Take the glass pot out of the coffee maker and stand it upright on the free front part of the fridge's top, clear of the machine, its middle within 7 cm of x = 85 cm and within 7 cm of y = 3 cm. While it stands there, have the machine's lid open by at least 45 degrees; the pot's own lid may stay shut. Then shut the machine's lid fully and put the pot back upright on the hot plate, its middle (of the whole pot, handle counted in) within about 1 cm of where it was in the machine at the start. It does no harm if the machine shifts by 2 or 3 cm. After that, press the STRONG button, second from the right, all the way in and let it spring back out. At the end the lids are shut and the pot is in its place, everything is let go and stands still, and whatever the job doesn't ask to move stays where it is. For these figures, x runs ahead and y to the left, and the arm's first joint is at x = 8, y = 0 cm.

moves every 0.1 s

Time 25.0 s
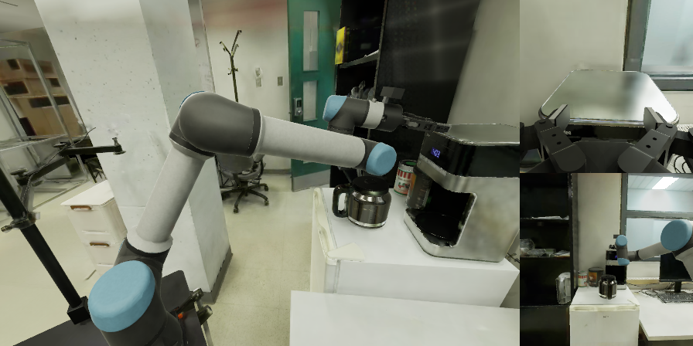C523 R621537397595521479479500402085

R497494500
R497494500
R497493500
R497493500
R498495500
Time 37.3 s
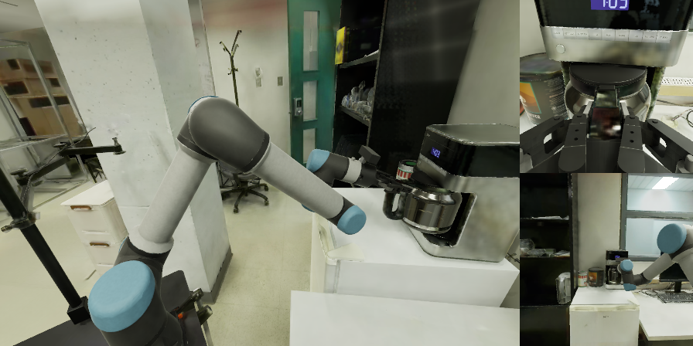C523 R607583399594533489488501401029

R517504497
R516504497
R514504497
R513503497
R512504498
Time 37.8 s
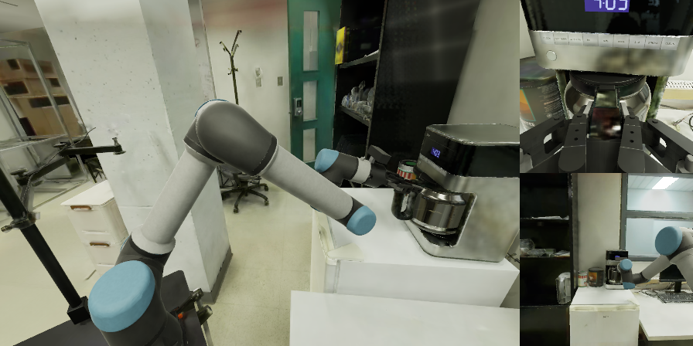C523 R614583397594533489488501401029

R512504498
R511504498
R509504498
R508504498
R508504498
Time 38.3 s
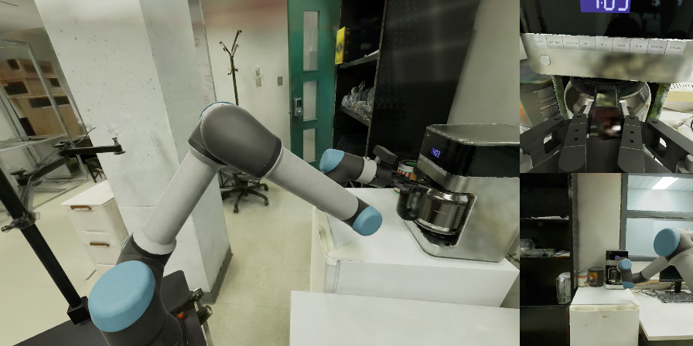C523 R618583397594533489488501401029

R508504498
R507504499
R506504499
R506504499
R505504499
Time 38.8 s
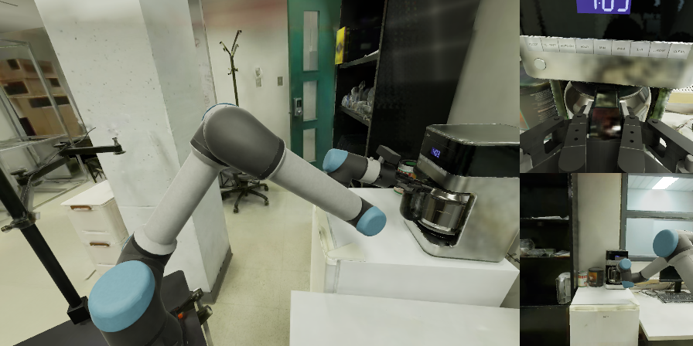C523 R620583396594533489488501401029

R505504499
R505504499
R505504499
R504504499
R504504499
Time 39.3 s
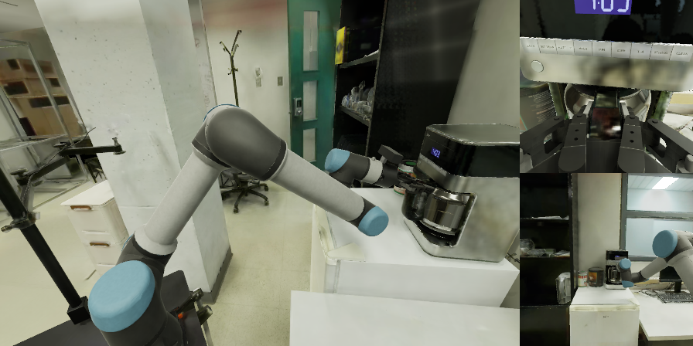C523 R621583396594533489488501401029

R504504499
R504504499
R503504499
R502504499
R502505500
R502506500
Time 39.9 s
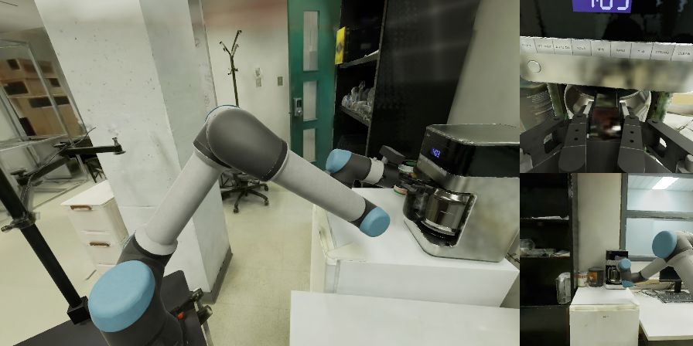C523 R622584396594534489488500401029

R501506500
R500504499
R500504499
R500503500
R500503500
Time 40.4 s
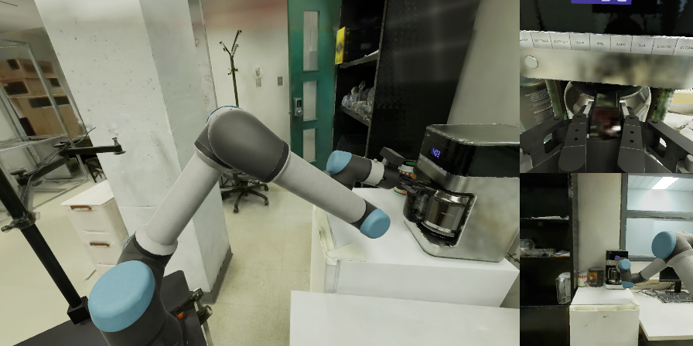C523 R622585396594534489488500401029

R500502500
R500502500
R500502500
R500502500
R500502500
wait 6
R500502500500500501540
R500501500500500501540
R500502500500500500540
R500500500500500500540
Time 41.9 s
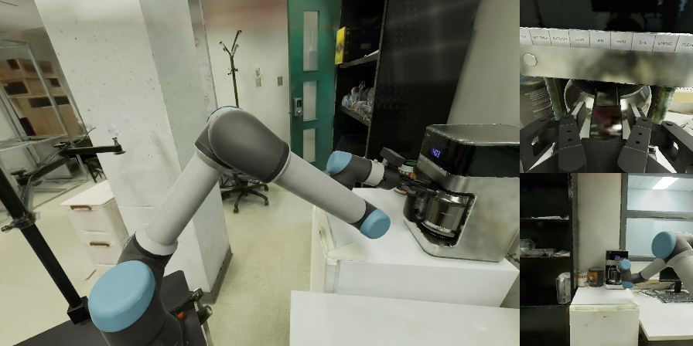C523 R622586396593534489488500401055

R500499500500500500536
R500498500500500500524
R500496500500500499513
R500496500
R500498500
